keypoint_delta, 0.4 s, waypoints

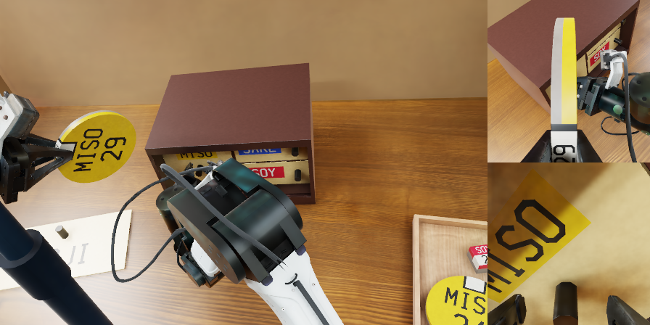R -194 607 581, -3 12 99, 68 73 -7, 47. L -333 380 437, 62 50 60, 63 15 -77, 12. Camera 700, -12 71 70, 99 16 0

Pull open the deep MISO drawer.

R499501502502507499498498500 L500500500492498509507502491
